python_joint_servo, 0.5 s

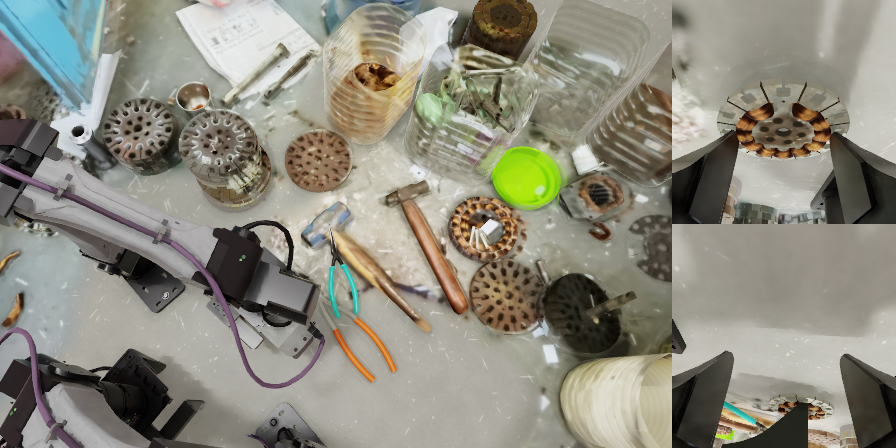R joints 115 96 62 -65 -1 -73, -72 -3 51, 4 -14 -99, -13 98 -15, 87. L joints -63 89 53 -53 0 22, 113 39 38, 1 -2 -100, -100 -8 -1, 75. Camera 114 -167 799, 23 24 -94, 72 -70 0
right.servo_j([2.006, 1.670, 1.085, -1.136, -0.022, -1.275])
right.gripper.move(0.087)
left.servo_j([-1.096, 1.547, 0.924, -0.920, 0.000, 0.388])
left.gripper.move(0.075)

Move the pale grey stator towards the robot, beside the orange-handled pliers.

left.servo_j([-1.117, 1.576, 0.933, -0.904, 0.008, -0.674])
left.gripper.move(0.071)
